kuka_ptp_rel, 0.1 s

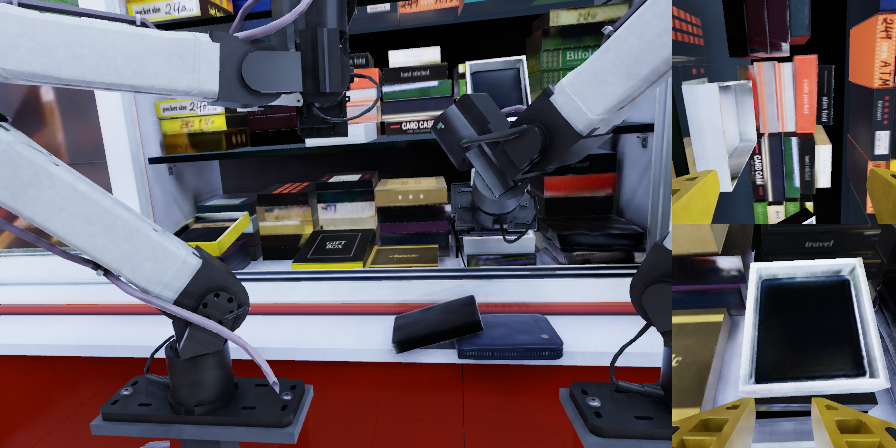R joints 48 67 26 0 43 30, 279 -92 96, 88 -5 -48, -5 -100 0, 28. L joints -57 45 36 6 -67 -90, 251 127 301, 98 18 -1, 1 -3 100, 75. Camera -409 8 257, 96 17 -21, 15 -99 -8

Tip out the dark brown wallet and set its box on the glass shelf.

R: PTP_REL {A1 0.46, A2 0.76, A3 0.36, A4 0.10, A5 0.21, A6 0.31}
L: GRIP(76.1)
